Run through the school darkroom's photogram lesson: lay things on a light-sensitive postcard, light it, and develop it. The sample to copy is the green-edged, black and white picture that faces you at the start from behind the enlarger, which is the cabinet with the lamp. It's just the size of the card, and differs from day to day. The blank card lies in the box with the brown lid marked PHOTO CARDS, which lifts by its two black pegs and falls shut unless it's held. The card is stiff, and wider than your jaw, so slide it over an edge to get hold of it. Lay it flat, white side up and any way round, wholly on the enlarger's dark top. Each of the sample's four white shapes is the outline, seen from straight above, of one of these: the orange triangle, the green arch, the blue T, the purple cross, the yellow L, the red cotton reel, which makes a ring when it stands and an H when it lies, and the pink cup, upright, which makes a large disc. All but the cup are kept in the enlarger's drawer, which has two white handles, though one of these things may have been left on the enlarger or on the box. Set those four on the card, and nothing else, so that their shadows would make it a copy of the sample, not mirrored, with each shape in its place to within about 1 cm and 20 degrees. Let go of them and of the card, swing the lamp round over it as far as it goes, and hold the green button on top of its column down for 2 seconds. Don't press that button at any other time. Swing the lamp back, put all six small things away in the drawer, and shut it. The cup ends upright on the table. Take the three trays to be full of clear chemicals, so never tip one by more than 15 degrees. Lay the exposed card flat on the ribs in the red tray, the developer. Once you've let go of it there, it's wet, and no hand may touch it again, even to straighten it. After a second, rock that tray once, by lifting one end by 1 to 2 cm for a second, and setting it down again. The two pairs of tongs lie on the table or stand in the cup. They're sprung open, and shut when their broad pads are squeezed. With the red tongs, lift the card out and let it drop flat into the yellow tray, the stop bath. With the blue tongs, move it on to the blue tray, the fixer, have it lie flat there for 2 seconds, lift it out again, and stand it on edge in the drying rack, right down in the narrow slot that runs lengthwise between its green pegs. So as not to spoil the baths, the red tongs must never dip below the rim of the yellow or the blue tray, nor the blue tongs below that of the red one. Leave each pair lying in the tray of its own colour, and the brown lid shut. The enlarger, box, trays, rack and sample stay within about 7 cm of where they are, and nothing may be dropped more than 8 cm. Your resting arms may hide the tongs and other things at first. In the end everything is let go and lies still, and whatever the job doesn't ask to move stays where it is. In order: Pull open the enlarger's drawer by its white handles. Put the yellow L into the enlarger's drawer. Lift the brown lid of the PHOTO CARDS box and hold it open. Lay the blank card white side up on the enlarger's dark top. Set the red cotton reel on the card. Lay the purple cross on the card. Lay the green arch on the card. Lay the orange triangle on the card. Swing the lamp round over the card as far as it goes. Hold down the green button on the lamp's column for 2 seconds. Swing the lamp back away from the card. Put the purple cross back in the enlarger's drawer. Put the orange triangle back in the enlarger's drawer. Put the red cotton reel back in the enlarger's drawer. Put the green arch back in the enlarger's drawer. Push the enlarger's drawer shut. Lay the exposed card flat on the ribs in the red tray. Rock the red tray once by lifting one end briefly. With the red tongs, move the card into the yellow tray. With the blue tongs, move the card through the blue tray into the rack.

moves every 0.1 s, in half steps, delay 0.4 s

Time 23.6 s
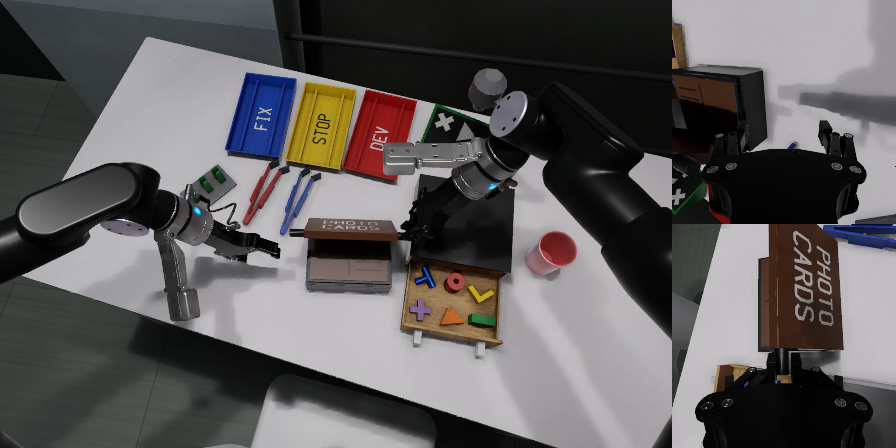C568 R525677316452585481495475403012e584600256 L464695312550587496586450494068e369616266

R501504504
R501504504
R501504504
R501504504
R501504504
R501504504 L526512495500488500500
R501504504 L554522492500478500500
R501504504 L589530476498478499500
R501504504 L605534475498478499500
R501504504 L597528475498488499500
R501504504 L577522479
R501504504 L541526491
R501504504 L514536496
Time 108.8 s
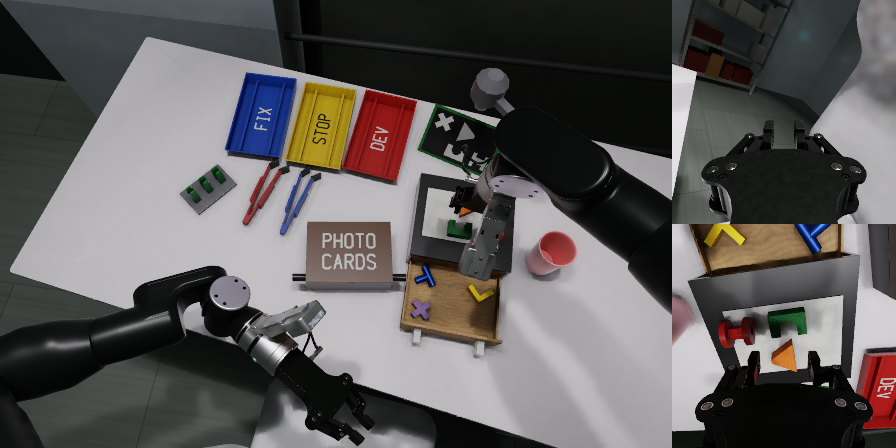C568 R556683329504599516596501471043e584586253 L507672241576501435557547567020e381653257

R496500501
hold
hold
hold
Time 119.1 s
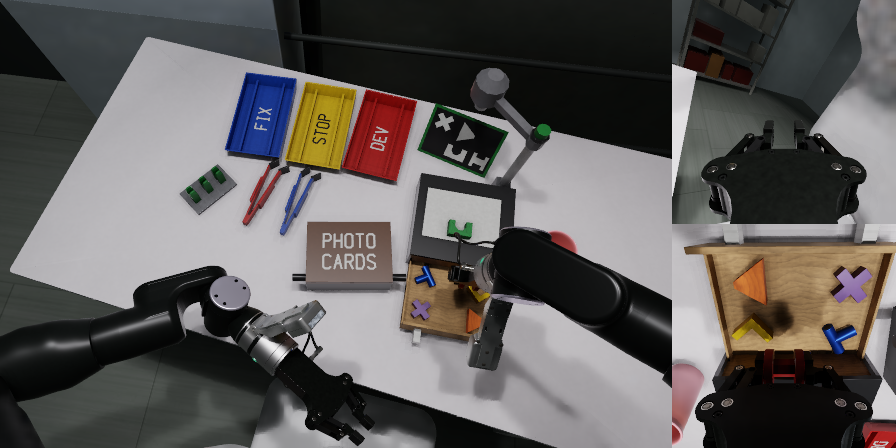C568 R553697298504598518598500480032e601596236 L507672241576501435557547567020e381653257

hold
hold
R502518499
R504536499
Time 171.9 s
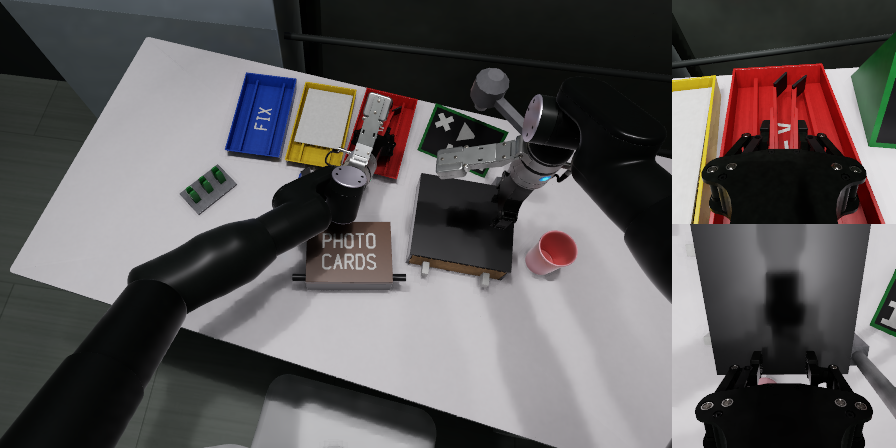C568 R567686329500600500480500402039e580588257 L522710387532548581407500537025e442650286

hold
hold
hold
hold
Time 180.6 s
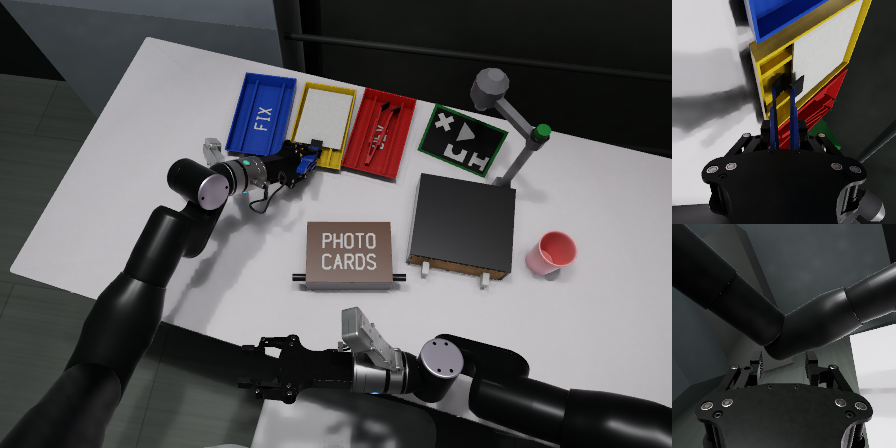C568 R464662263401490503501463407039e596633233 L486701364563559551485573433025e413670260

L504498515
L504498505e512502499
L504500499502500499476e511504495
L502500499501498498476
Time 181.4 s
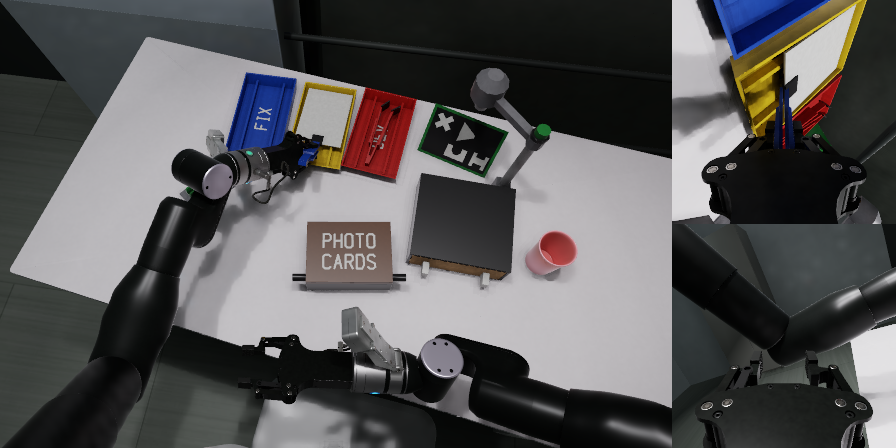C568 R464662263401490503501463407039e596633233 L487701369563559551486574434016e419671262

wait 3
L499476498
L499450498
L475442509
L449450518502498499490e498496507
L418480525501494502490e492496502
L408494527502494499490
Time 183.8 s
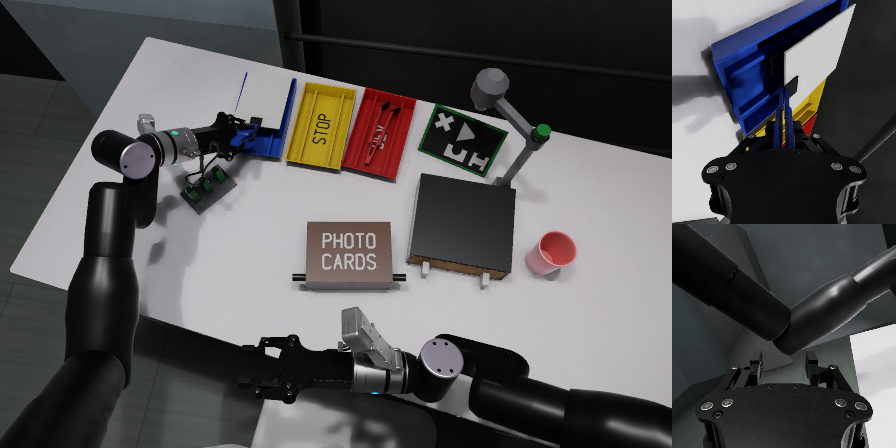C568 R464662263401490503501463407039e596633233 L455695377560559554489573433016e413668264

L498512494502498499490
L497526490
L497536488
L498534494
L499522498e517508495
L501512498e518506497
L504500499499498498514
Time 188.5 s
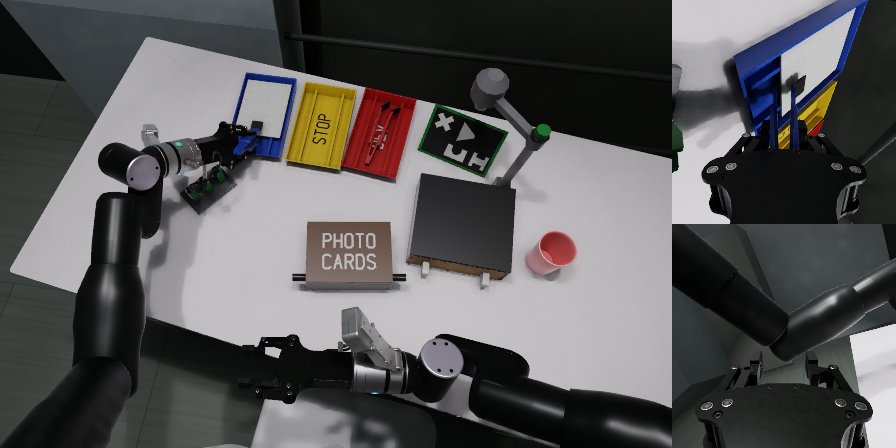C568 R464662263401490503501463407039e596633233 L455702376559558555490574433025e415670262

L500500500498500501485
L500500500500500500485
hold
hold
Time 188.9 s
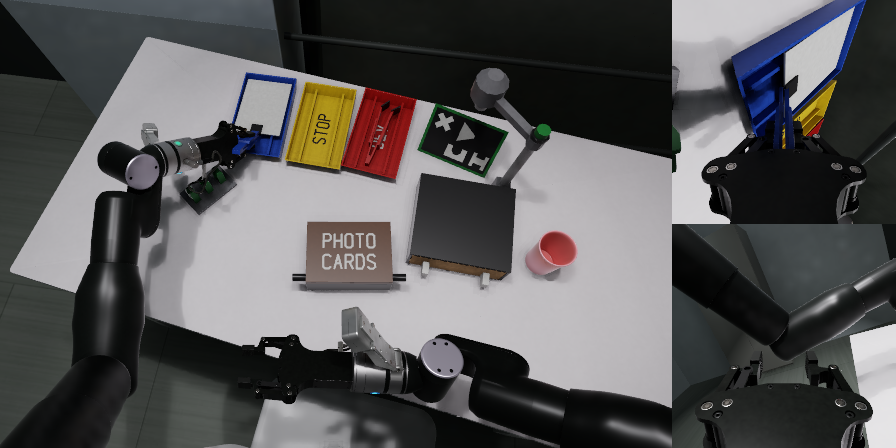C568 R464662263401490503501463407039e596633233 L455701376560558555489574433016e415670262

hold
hold
hold
hold
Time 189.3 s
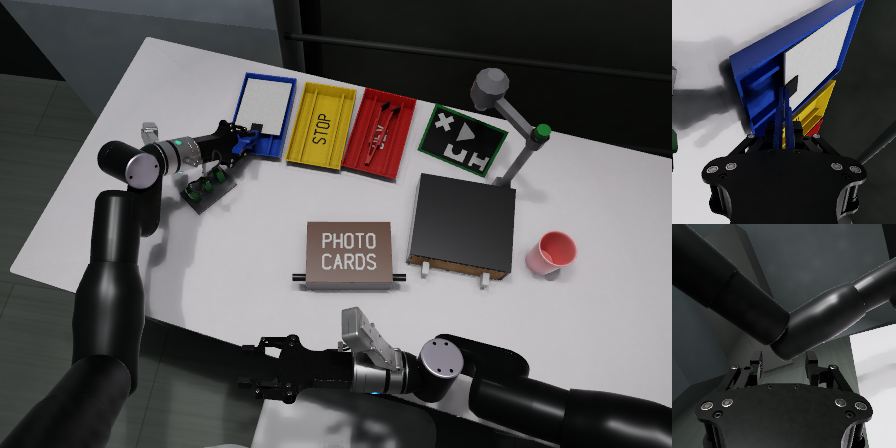C568 R464662263401490503501463407039e596633233 L455701376560558555489574434016e415669263

hold
L500472500
L500442500
L493422496503496510490
L485420490507494517490
L474448472511492532490
L466480458512488544490
L467496449513492548490
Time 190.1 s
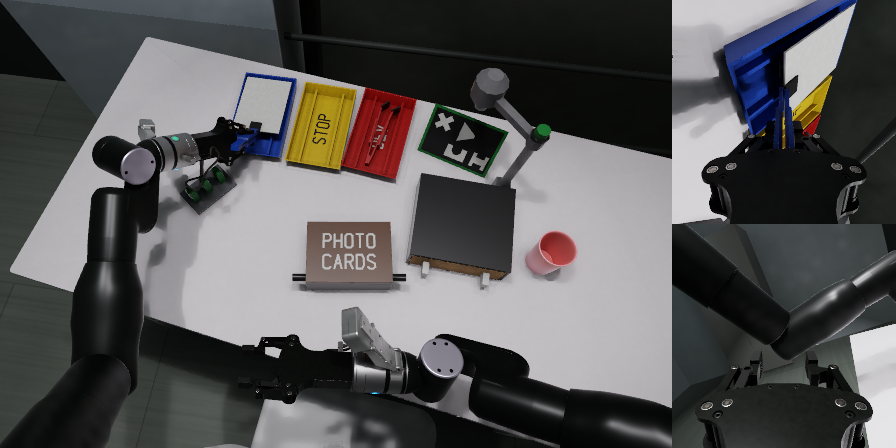C568 R464662263401490503501463407039e596633233 L454696375559560554488573432016e414670262

L469500446513496548490e439500452
L465502447513500548490e428490457
L465502447514504552490
L467504449514508550490
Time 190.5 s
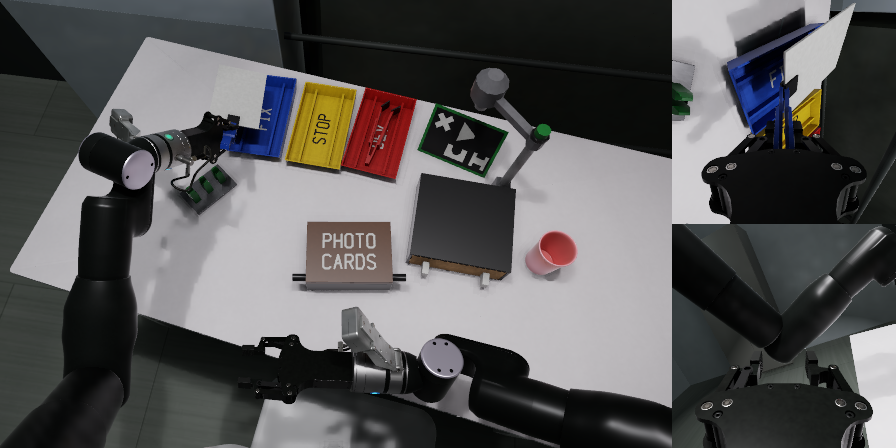C568 R464662263401490503501463407039e596633233 L447687370538568563475573436016e410671257

L469504448515512548490
L467504449515516548490e430470457
L469504446513518546490e427462460
L465504449513522546490
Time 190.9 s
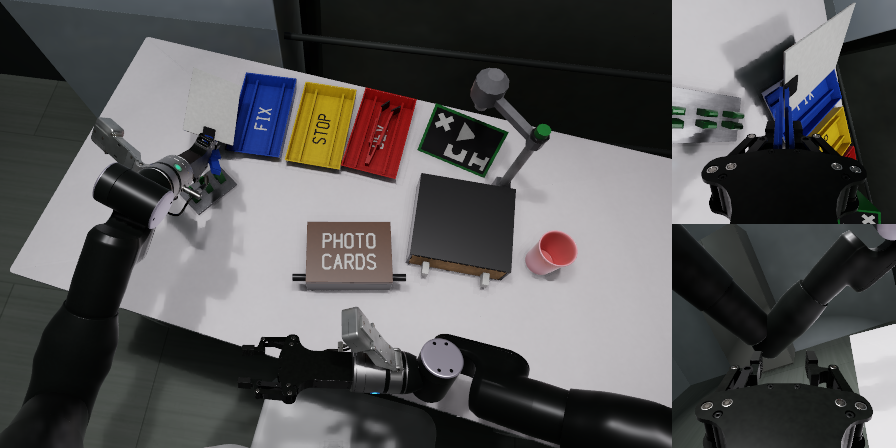C568 R464662263401490503501463407039e596633233 L439687360512570570450566443016e399670249

L467506449510526543490
L467508447509530541490
L463504450511532541490
L463506448509534539490
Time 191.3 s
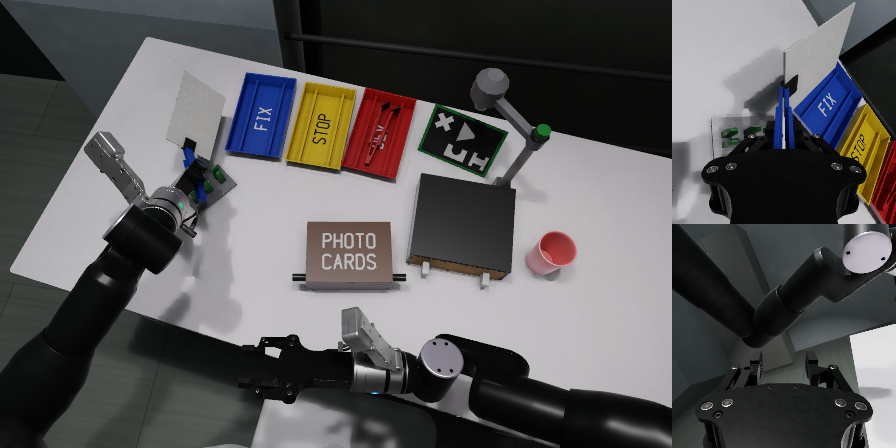C568 R464662263401490503501463407039e596633233 L431687351497563578425550457016e386663240

L463508448506536538490
L463508450506536536490
L464510452505536534490
L470510460502528524490
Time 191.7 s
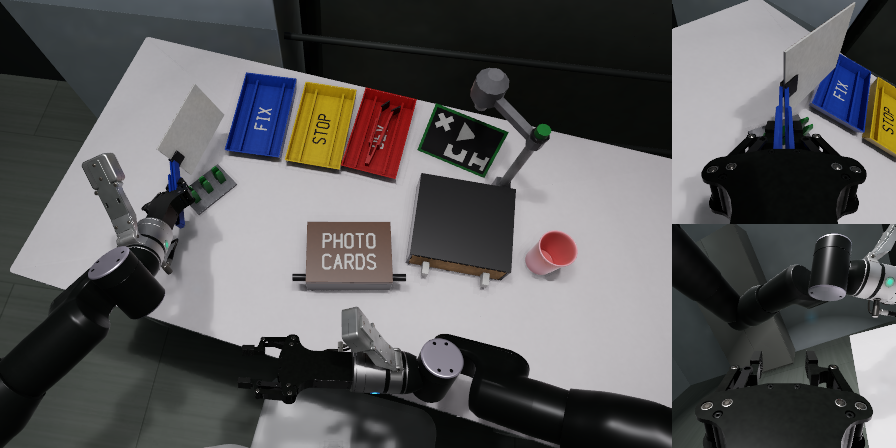C568 R464662263401490503501463407039e596633233 L425687342498555584406528479016e372650230

L473510470500518516490
L486504485500508508490
L494502493
hold
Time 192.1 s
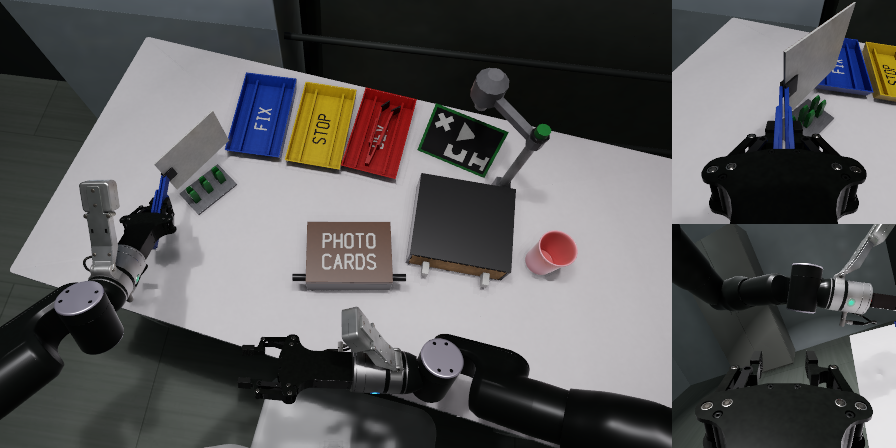C568 R464662263401490503501463407039e596633233 L419687334508550586400505506016e363634221

hold
L499496502
L499496502
hold
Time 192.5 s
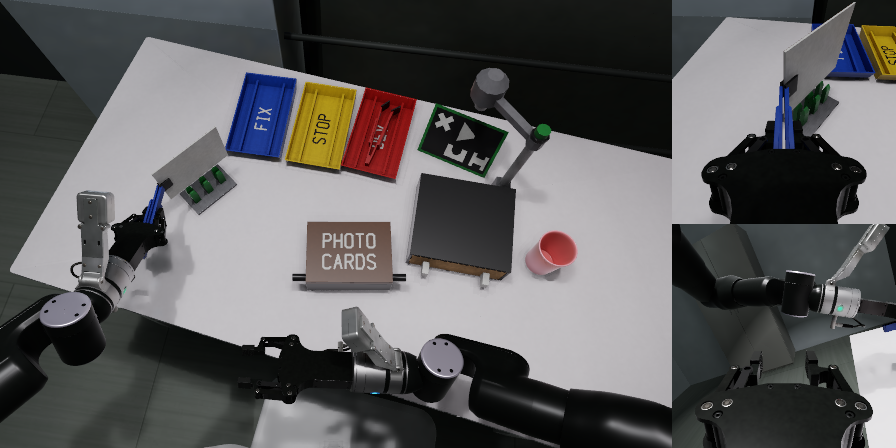C568 R464662263401490503501463407039e596633233 L417688331510551586401500512016e362630216

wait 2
L502512501
L504524501
L501528502
L499524502
L499522502
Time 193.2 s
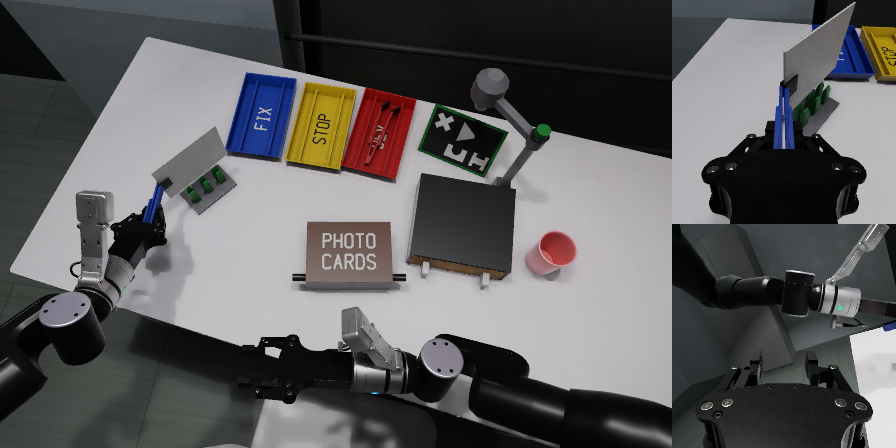C568 R464662263401490503501463407039e596633233 L417688331510550586401500512016e362630216

L500522500
L498514501
L498504501
hold
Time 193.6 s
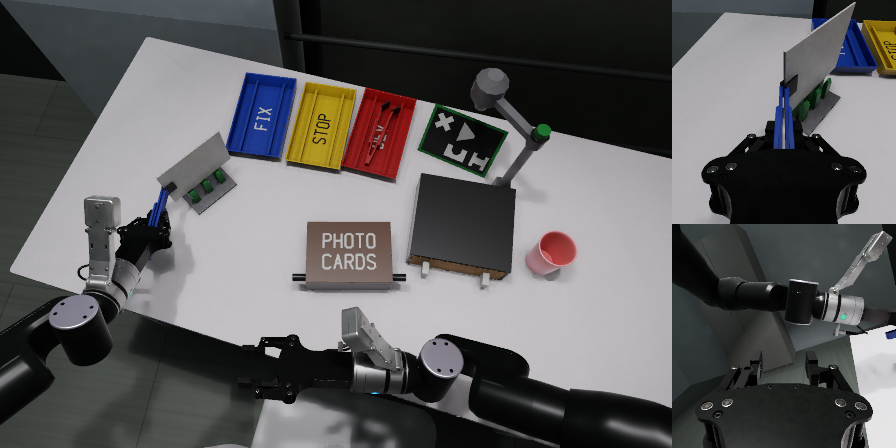C568 R464662263401490503501463407039e596633233 L417693331510550586401500512016e362630218

hold
L499518502
L499534502
L498538501
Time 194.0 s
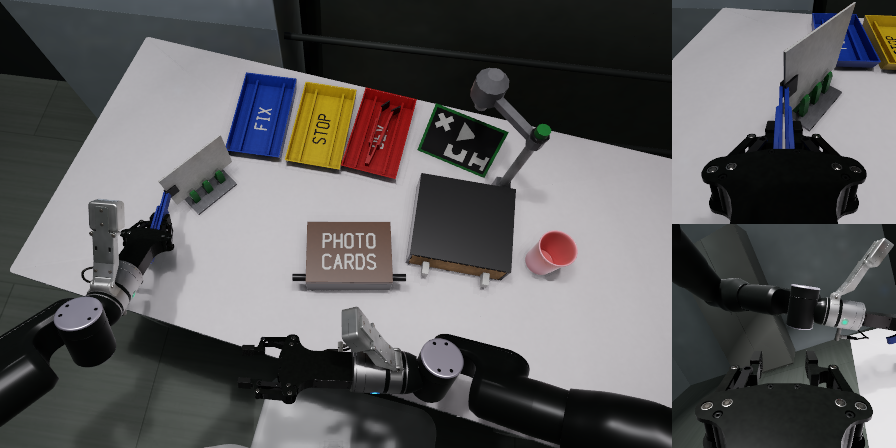C568 R464662263401490503501463407039e596633233 L417695331510551586401500512016e362631219

L498530501
L501516502
L501506502
L499504498
L498504499
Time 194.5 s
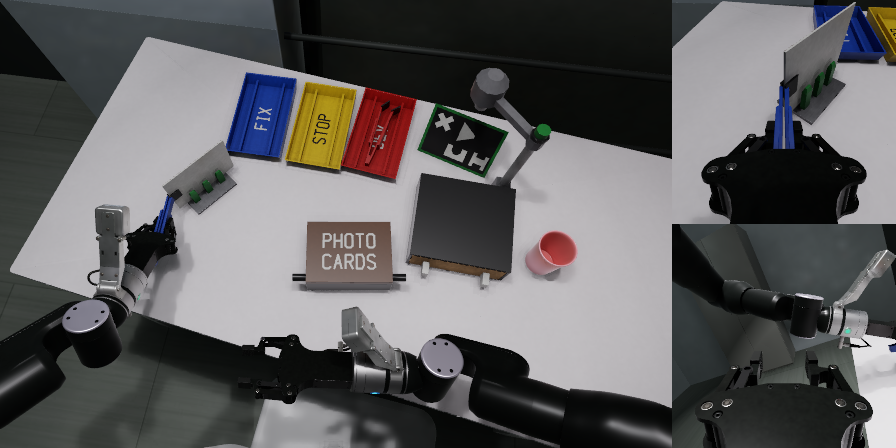C568 R464662263401490503501463407039e596633233 L417701331510550586401500512016e362632221

L498504499
L498504499
L498504499
L498504499
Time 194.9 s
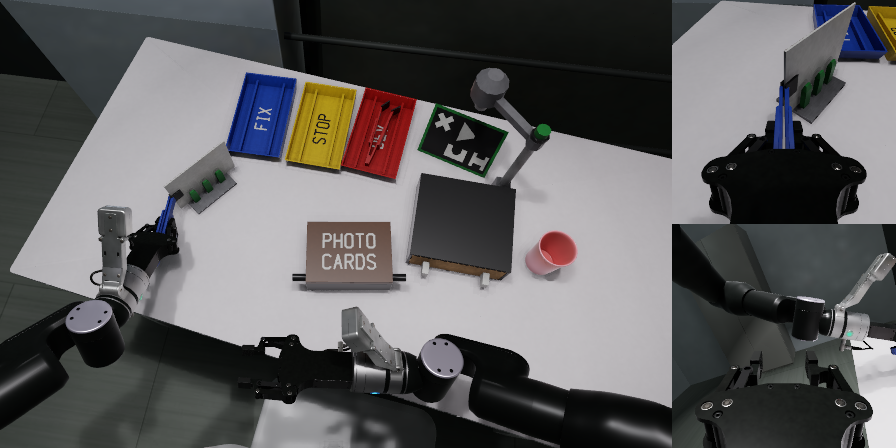C568 R464662263401490503501463407039e596633233 L417701331510550586401500512016e363633222

L498504499
L498504499
L499504498
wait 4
L500502500500500500514
L500500500500500500508
L500498500500500500505
L502494501
L503494503
L503494503
L489494491
L478492479
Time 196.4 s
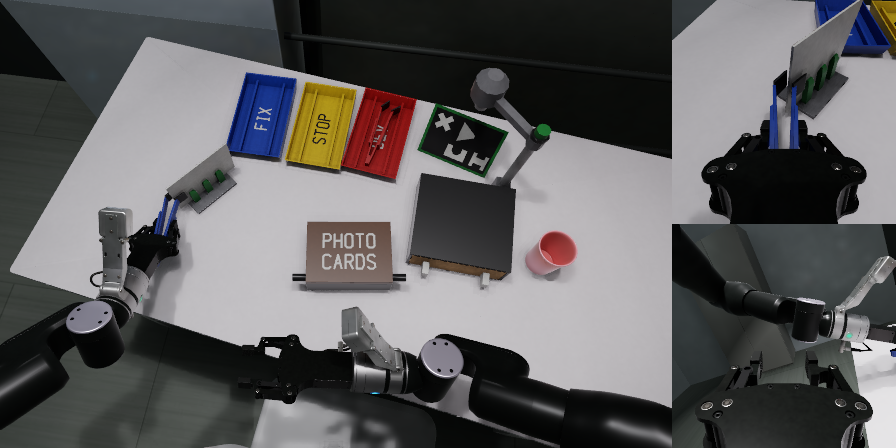C568 R464662263401490503501463407039e596633233 L417703331510551586401499512025e363633222

L471488471
L471480471
L477468477
L484462486
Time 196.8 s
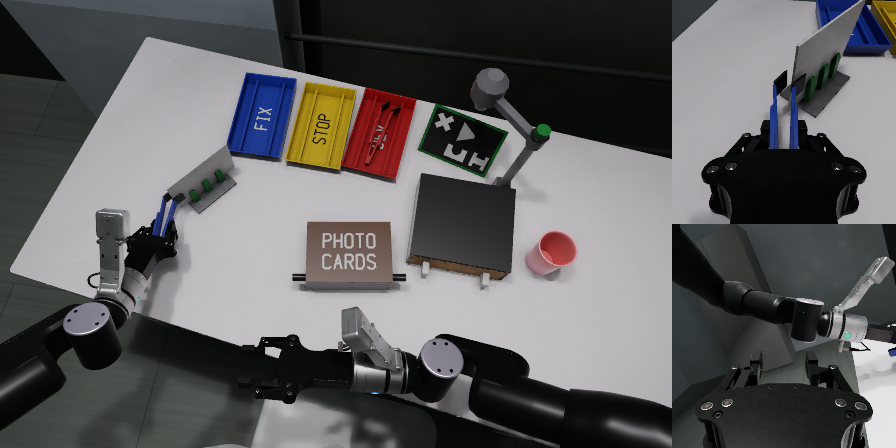C568 R464662263401490503501463407039e596633233 L415703330510551586401499512025e362631220

L495470495
L500484500
L504492501
L504494501
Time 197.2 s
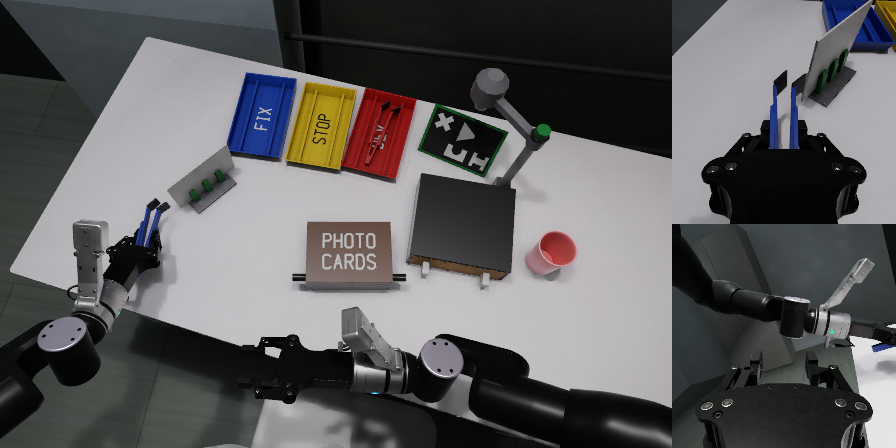C568 R464662263401490503501463407039e596633233 L410699324510551585401500512025e363627211

L505494503
L502494501
L502494501
L503494503
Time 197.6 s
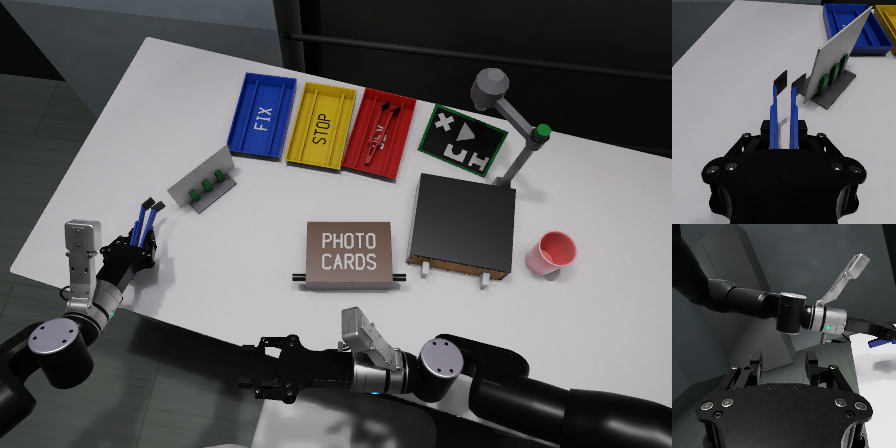C568 R464662263401490503501463407039e596633232 L409697324510551585401499512025e363625208

L503496503
L503496503
L503494503
L501494504
L501494504
R532500510498506492500 L504462501514510496500
R562500522495512483500 L506432498525520493500
R600500539494518471500 L516412512528518495500
R620496546492522465500 L534404532530514496500e519526470
R632494551492524463500 L567430569516496498500e502568551
R632492551494522462500 L580466596502474499500
R630490551494522462500 L607470612498476501500
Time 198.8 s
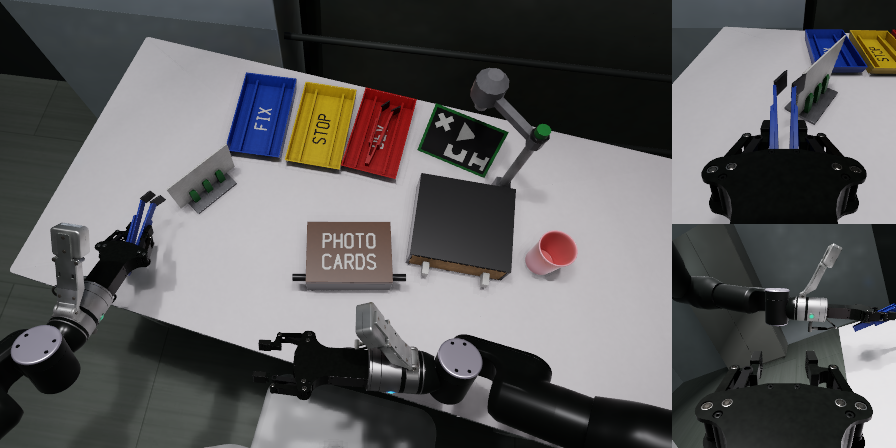C568 R472663265400499508493460409039e601627227 L411689324519541589402501520025e364625205

R631490553494524462500e510452408 L606476614495478504500
R630490549494524462500e503466418 L598482629491474507500e614660668
R630490549494522462500 L609478648488472509500e672678675
R628488550494522462500 L631474669486476510500e713658695
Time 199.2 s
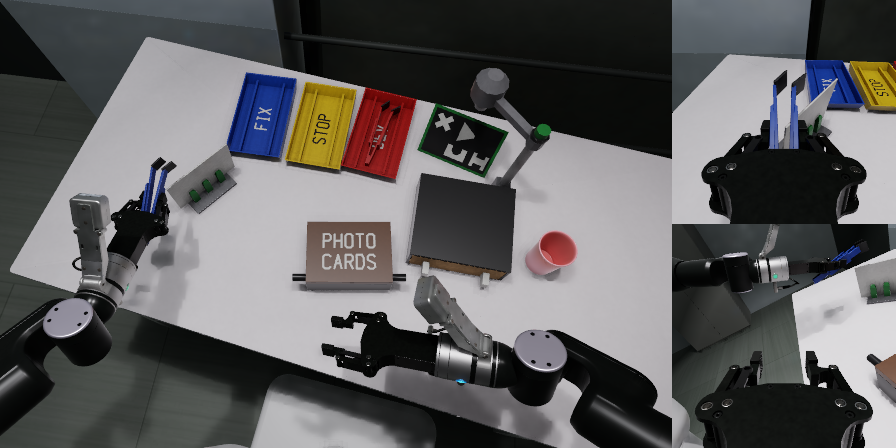C568 R497664274406526522469459414039e609611210 L421680337511536593401500512025e365635216

R631488553494524462500 L650466683485480512500e738616709
R630488551496522462500 L655462686483482513500e745560706
R630490551496522464500 L644462678485484512500e734502687
R628488552494522464500 L611490654488486509500e684462642
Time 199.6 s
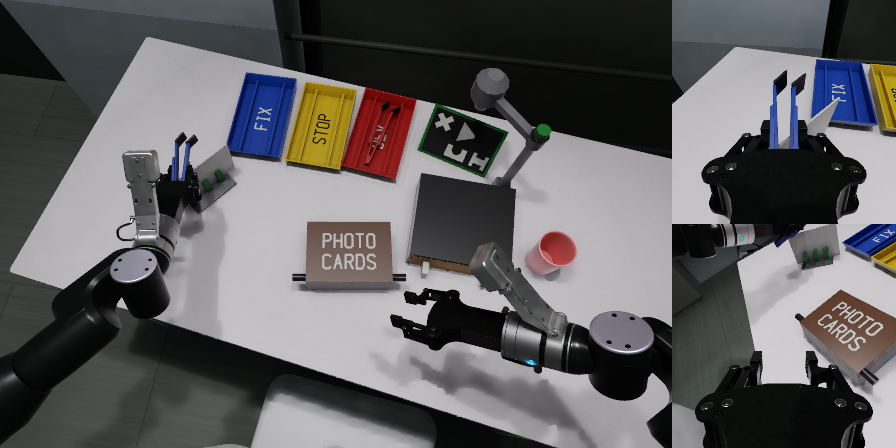C568 R523664283421553532446465424039e611603196 L429684352495544590400496496025e378654239

R630490549492522463500 L570526628489488507500
R621488550492520465500 L530568593493492506500
R617488547495520466500 L513580571499494502500
R587490538497516474500 L498586538
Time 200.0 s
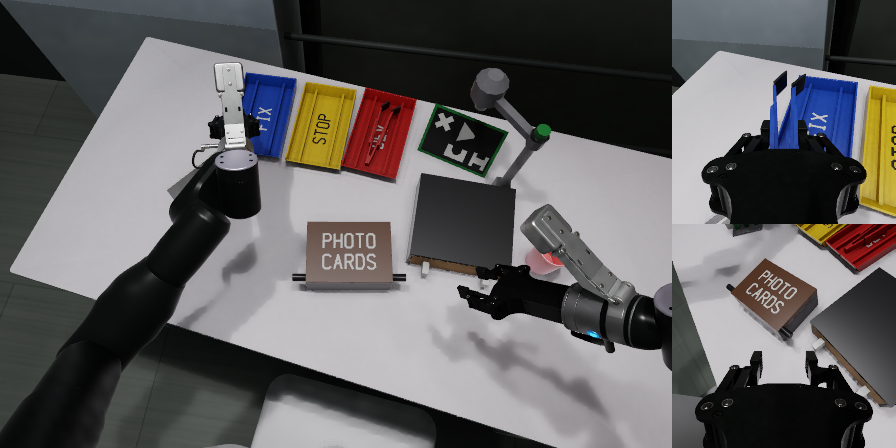C568 R549663293444573539427479435039e610601193 L452683382480553582402486485025e415665269

R559492527497510482500 L498574515
R528496513498504492500 L499554504
R507498504 L501540502
L501516504
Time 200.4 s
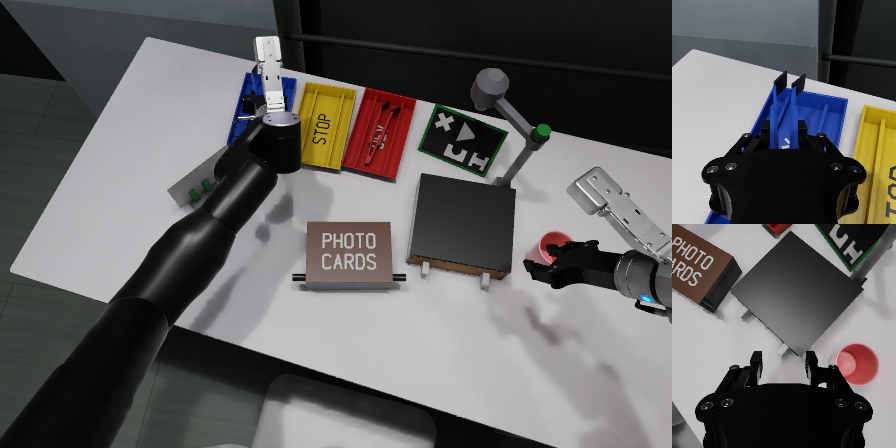C568 R574663302470586541415495448039e610599197 L459697400474556579403484480025e433656282

hold
L501492504502500501510
L501492504502500499510
L501496502500500500506
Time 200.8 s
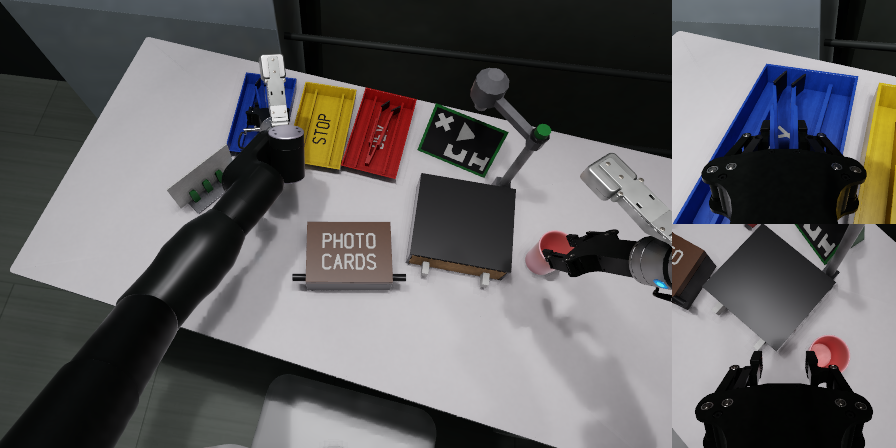C568 R579662304477588541413500451039e611599199 L459708400474556579404483480025e437655283

hold
hold
hold
hold
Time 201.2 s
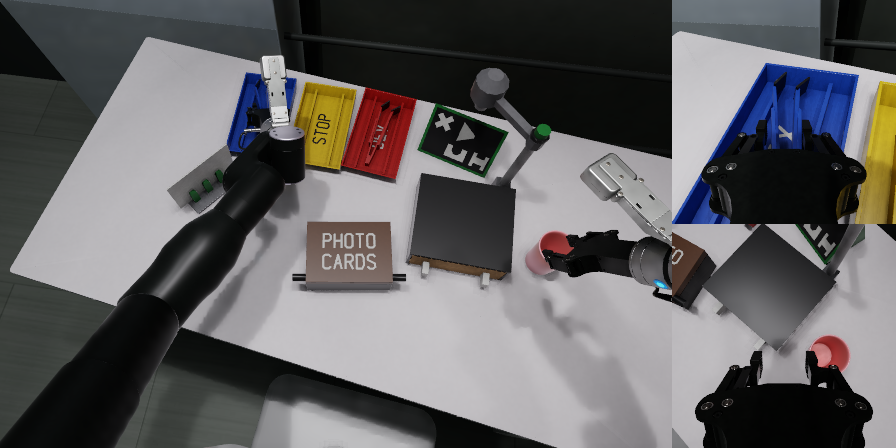C568 R579662304477588541413500451039e611599199 L459708401473556579404482480033e437655283

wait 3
L500468500
L500438500
L503404503
L502392501
L499388475496518499534
